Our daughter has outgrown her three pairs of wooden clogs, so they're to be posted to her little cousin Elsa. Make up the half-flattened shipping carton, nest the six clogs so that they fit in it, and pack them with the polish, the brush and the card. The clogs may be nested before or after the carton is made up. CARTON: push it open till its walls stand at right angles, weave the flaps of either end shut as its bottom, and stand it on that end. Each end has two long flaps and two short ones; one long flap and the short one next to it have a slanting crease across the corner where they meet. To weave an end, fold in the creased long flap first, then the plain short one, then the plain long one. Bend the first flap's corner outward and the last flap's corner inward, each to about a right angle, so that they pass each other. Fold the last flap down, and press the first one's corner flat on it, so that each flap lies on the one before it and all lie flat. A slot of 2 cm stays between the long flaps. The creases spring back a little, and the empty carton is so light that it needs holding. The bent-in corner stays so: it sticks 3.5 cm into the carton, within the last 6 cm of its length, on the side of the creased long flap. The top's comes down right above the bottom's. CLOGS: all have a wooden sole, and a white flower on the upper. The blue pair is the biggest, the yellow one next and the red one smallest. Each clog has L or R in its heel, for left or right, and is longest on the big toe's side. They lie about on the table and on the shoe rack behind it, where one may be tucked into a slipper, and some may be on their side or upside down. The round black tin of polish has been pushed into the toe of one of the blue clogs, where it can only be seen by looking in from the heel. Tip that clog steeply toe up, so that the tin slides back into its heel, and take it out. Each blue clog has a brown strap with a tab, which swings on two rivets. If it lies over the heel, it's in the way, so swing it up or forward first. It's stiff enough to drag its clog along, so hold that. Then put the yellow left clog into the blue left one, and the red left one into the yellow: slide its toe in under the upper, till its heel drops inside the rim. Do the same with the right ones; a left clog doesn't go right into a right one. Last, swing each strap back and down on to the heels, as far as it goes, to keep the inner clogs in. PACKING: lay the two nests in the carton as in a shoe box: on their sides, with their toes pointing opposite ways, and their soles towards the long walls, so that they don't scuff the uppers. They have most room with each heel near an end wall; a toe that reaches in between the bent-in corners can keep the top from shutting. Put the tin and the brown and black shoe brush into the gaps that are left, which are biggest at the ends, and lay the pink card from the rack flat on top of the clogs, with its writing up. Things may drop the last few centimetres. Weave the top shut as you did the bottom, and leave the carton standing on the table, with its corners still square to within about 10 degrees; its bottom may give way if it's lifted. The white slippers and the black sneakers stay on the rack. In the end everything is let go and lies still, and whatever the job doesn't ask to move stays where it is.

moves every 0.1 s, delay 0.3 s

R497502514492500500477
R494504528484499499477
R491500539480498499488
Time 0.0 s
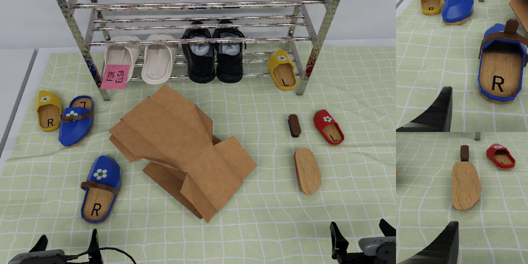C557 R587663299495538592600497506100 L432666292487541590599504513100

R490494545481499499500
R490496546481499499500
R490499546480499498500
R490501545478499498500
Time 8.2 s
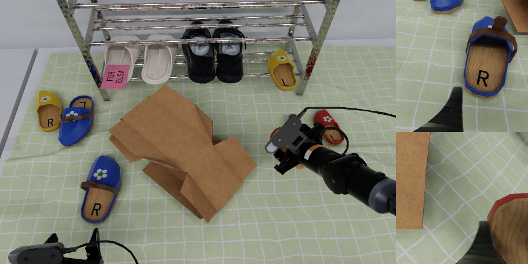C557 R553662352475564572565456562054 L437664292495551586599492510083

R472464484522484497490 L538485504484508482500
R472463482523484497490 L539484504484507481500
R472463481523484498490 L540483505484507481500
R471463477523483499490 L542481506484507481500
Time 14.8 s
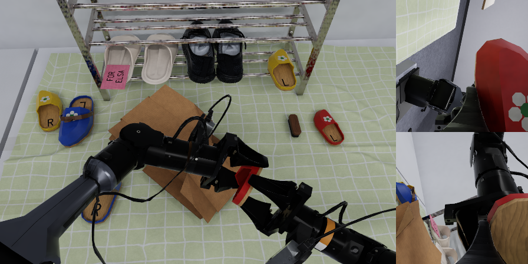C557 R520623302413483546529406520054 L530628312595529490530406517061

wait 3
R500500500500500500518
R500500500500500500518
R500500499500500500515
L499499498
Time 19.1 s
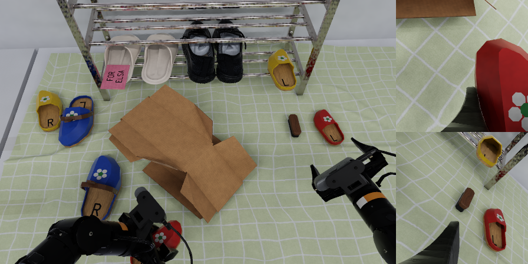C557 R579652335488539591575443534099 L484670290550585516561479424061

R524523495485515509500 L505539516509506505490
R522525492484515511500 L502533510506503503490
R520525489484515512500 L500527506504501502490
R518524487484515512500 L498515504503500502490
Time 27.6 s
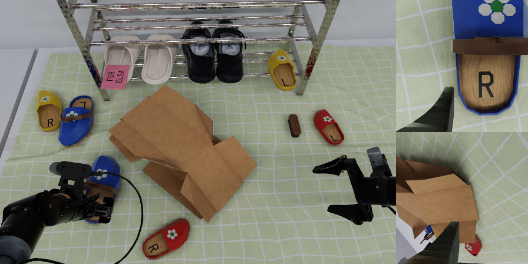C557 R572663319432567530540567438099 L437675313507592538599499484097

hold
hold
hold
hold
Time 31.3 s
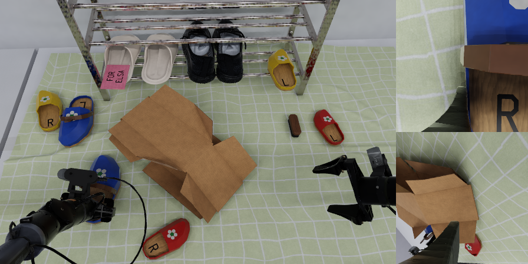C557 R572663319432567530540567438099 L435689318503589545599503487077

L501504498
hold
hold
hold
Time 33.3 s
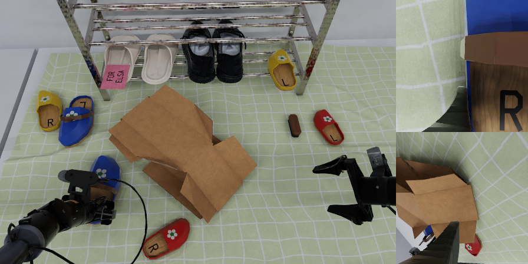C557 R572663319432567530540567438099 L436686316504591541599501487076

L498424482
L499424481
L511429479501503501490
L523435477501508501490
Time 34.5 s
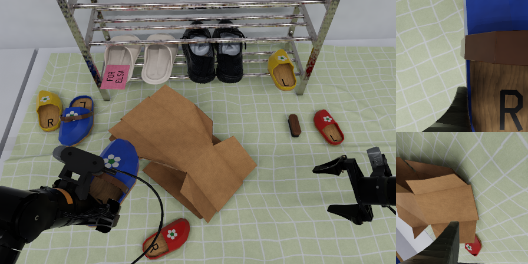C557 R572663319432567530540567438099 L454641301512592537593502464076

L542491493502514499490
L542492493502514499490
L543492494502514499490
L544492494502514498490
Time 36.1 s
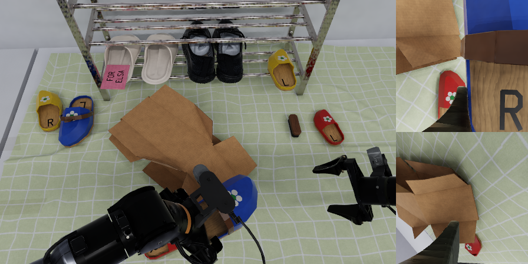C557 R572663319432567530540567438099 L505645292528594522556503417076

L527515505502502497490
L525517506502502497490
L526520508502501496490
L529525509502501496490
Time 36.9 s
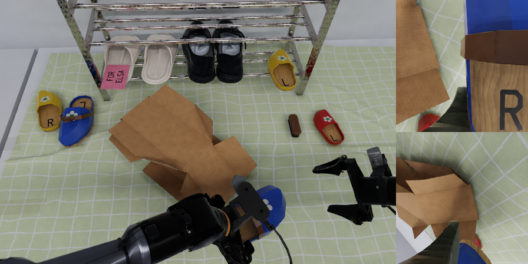C557 R572663319432567530540567438099 L521662294530593519550502413076

L526515509503501496490
L528513510503500495490
L530515511503500495490
L532517511503500495490
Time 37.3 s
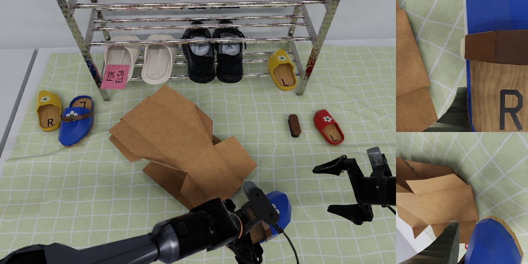C557 R572663319432567530540567438099 L527673296529594518549502413076

L528513510503501495490
L522510508503501495490
L517507507502500495490
L515505506502500496490
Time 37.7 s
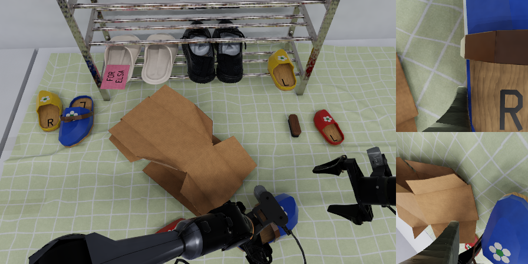C557 R572663319432567530540567438099 L534682298529594519548502412076

L513503506502500496490
L513500506503500496490
L510498505502500496490
L507499504502500497490
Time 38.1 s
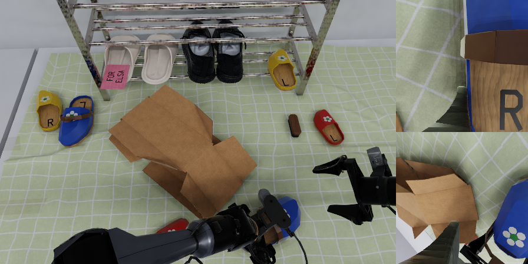C557 R572663319432567530540567438099 L537688299530594519548502412076

L506500503501500497490
L505503503
L503504502
L502504502
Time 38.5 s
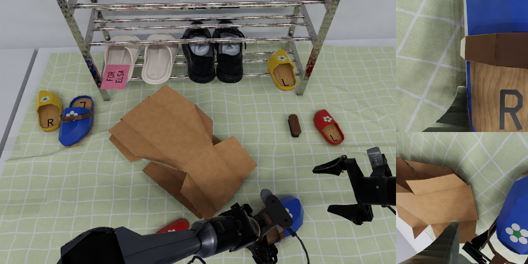C557 R572663319432567530540567438099 L539690300532593520548503412076

L500503501
L499502501
L499501501500499501522
L498501501500499501522
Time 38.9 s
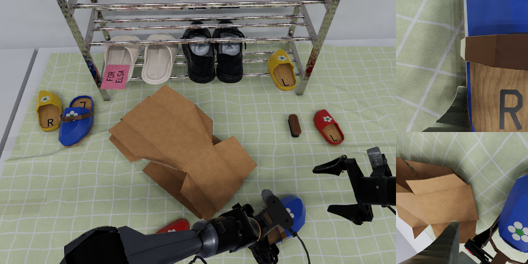C557 R572663319432567530540567438099 L540691300534592520547502412076

L499501501500499501518
hold
L499498501
L500498501
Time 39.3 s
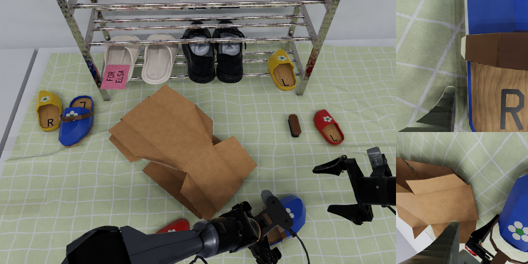C557 R572663319432567530540567438099 L540692300533592520548502412095

hold
hold
hold
hold
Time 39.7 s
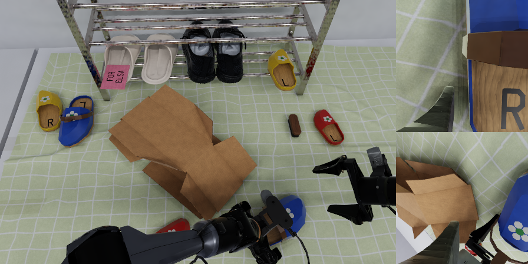C557 R572663319432567530540567438099 L540692300533592520548502412096

hold
R494504497493499499500 L495485497
R488507493486499499500 L489472494501500498500
R489506494486499499500 L490472494
R488507493484499498500 L487473491503501492500
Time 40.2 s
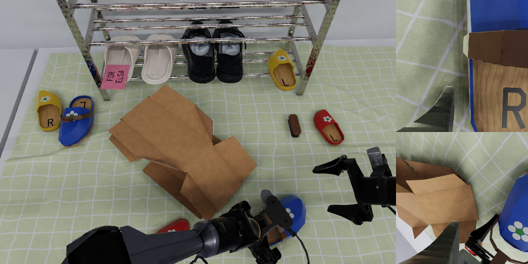C557 R572663319432567530539567437099 L539691300532592520548503412096

R486508492482498498500 L482475489505502486500
R483510490479498498500 L481478489507502481483
R483512489477498497500 L485480492509502477483
R485515490477498496500 L493486498507501483490
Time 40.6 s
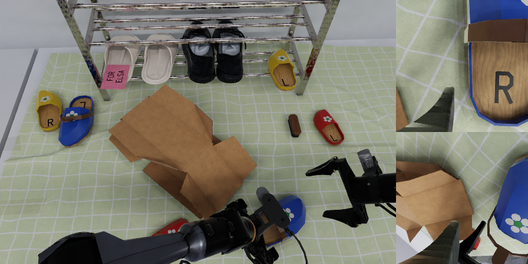C557 R569666316433572518540556427099 L535683298536591522548502412096

R487517491477498495500 L499490501505500490500
R490520492479498494500 L502493504503500495500
R493519494482498493500 L501494503501499496500
R495517495485499493500 L500496502500499497500
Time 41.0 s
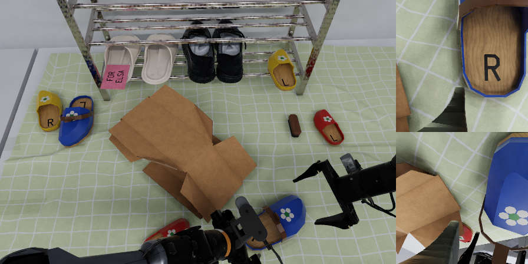C557 R563670313435576499542534416099 L530679294552581527546500411080

R497514497488499494500 L500496502
R498512497491499495500 L500497502
R498510498493499496500 L500498501
R498509498493498496500
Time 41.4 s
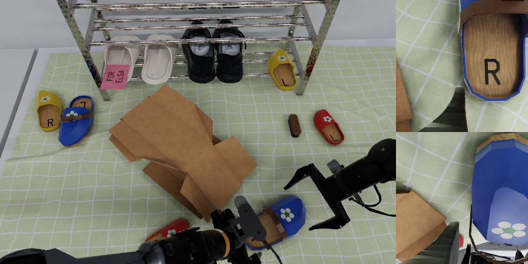C557 R561677311440578483544514411099 L531678295554580528546501411079

R499508499494498496500
R499508499494499496500
R499507499495499496500
R499504499497499497500
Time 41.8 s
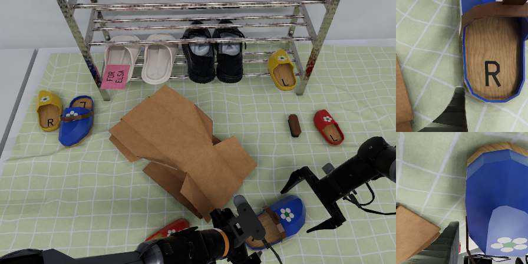C557 R560680310443578476545505411099 L531677295554579529547500412079

hold
hold
hold
hold
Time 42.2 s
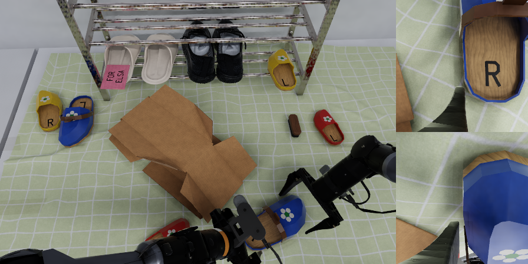C557 R560683310445579472545499411099 L531677295554579529547500412079

hold
hold
hold
hold
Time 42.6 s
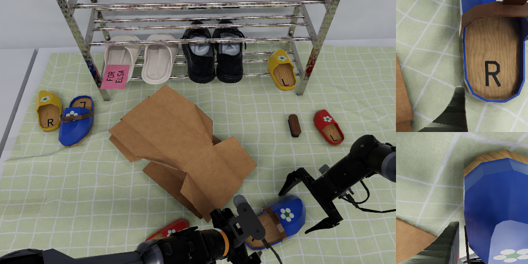C557 R560683310446579472545499411099 L531677295554579529547500412079

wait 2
R494504497
R489508495501500499500
R487511494
R488512495
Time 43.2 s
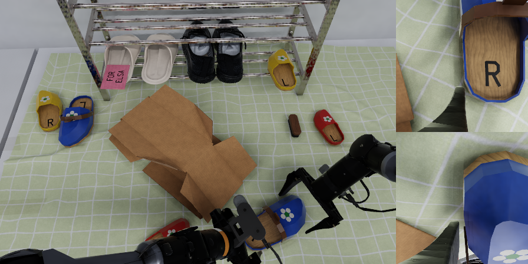C557 R560683310447579471546499411099 L531677295554579529547500412079

R491508497
R493508498
R494508498
R494510498
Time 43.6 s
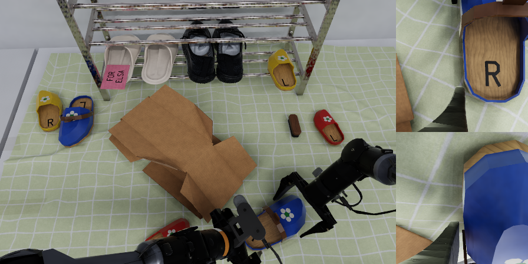C557 R557685308448580471548499412099 L531677295554579529547500412079

R494510498
R494510497
R495507498
R497505499
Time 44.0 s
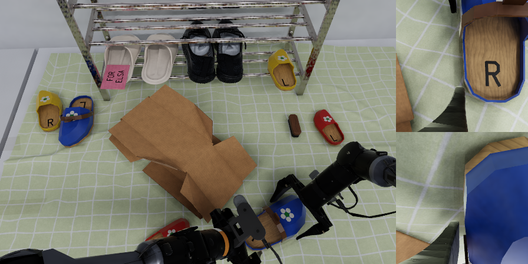C557 R555687308448580471547498412099 L531677295554579529547500412079

R498503500
R499503499
R499503499
R499503499501501499460
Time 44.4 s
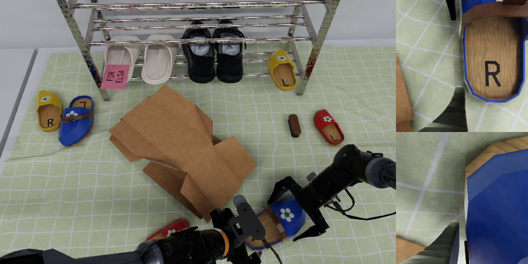C557 R554689307448580471547498412099 L531677295554579529547500412079

R499502500501501499460
R500501500501501500460
R500501500501501500460
R500501500500501500460
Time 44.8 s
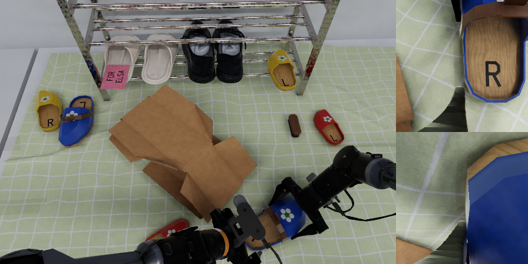C557 R554689307448580472546499411087 L531677295554579529547500412079

hold
hold
hold
hold
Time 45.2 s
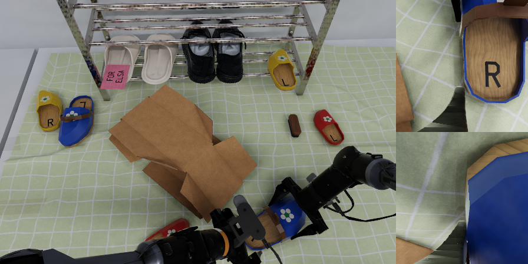C557 R553689307448580472546499411087 L531677295555579529547500412079

R501488500 L500498500
R501478500 L500497500
R501472500500499500490 L500497500
R503483500499497501490
R504496501499496501490
R505504501499496501490
R505507501499496501490
R505504502499497501490
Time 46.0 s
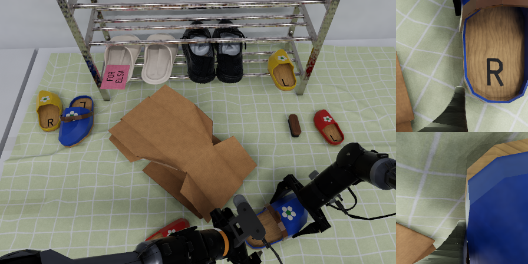C557 R553685307448580472546499411087 L531677295555578529547500412079

R504504503
R503504503 L501498501
R503505504
R503506503
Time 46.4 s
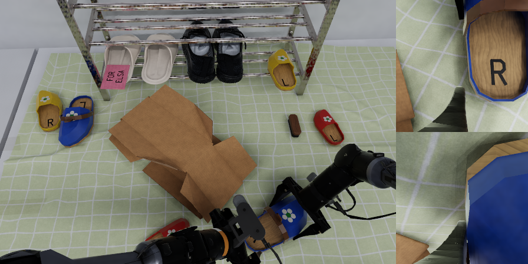C557 R554688306448580469548498412087 L530677295554579529547500412079

R503505503
R502504503
R502504503
R502504503
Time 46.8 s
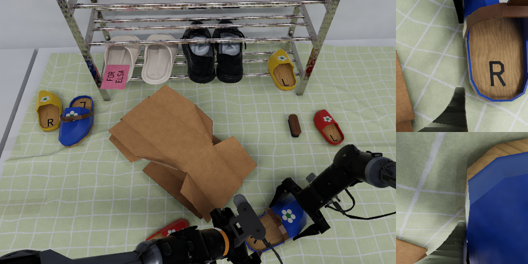C557 R554689306448580469549498413087 L531676295554579529547500412079

R502504503
R502504503
R502504503
R502504503
R502504503
R502504503 L486495499500498500520
R502504503 L472491498500496500520
R502504503 L460489497500495501511
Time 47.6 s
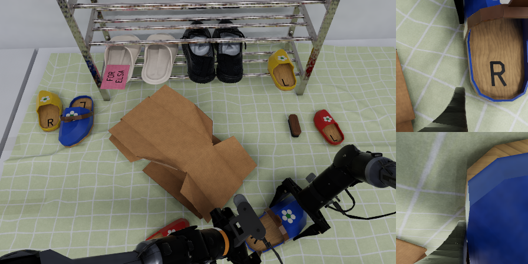C557 R554689306448580469550498413087 L531676295554579529547500412079

R502503503 L467495497500496502500
R502504503 L466495497500496502500
R502504503 L463493497499495502500
R502504503 L457492497499494502500
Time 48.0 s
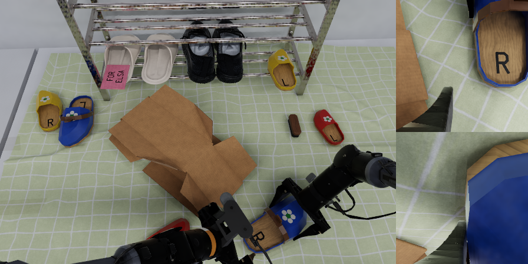C557 R554689306448580469550498413087 L523672295554578532550500413099

R502504503 L467496497499495502500
R502504503 L467497498499495502500
R502504503 L463496500499494502500
R502503503 L456494502499493502500
